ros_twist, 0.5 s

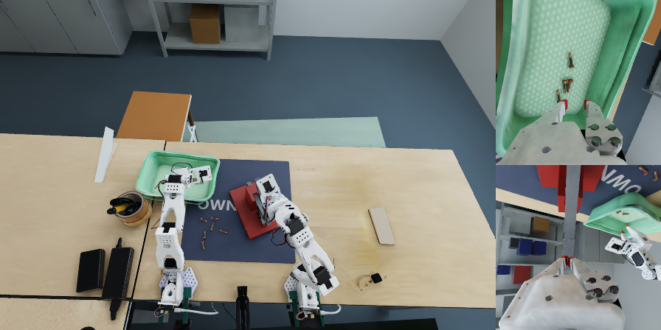R 202 -49 200, 73 44 -53, -53 85 -2, 0. L 322 199 90, 51 2 -86, 84 21 50, 20. Camera -103 -3 871, 52 -1 -85, 2 -100 2

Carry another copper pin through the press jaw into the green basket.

right_twist: {linear: {x: 0.000, y: 0.000, z: 0.000}, angular: {x: 0.00, y: 0.00, z: 0.00}}
right_gripper: {position: 0.000}
left_twist: {linear: {x: 0.001, y: 0.000, z: 0.001}, angular: {x: 0.00, y: -0.02, z: 0.00}}
left_gripper: {position: 0.020}
